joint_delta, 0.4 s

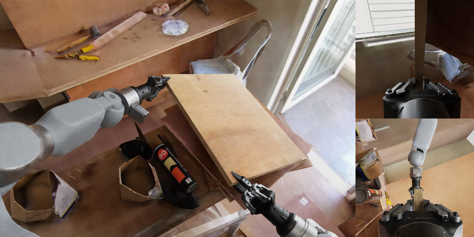R joints -102 54 30 126 -42 26 5, 383 -110 177, 74 66 17, 12 -37 92, 17. L joints 140 64 -64 -70 -18 -11 -17, 775 37 185, 67 -65 -35, -12 36 -92, 17. Camera 88 78 869, 60 -7 -80, -11 -99 0

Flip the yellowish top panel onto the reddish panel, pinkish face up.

R471472537510557527502483 L443484510422485555541485
